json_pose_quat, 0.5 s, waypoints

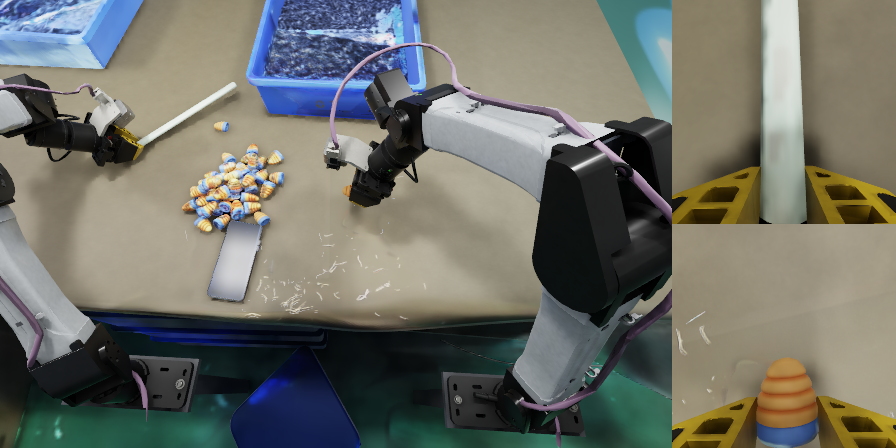R 351 -54 73, 4 44 -90, 98 -17 -4, 29. L 485 456 20, 47 -46 -75, -74 -68 -5, 20. Camera 3 -40 617, 45 4 -89, 5 -100 -2
{"right": {"position": [0.351, -0.054, 0.073], "rotation": [0.160, -0.747, -0.625, -0.158], "gripper": 0.029}, "left": {"position": [0.485, 0.456, 0.020], "rotation": [0.120, 0.853, -0.384, 0.332], "gripper": 0.020}}

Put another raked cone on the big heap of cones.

{"right": {"position": [0.365, 0.104, 0.071], "rotation": [0.128, -0.814, -0.535, -0.189], "gripper": 0.000}, "left": {"position": [0.481, 0.463, 0.021], "rotation": [0.110, 0.890, -0.323, 0.301], "gripper": 0.045}}
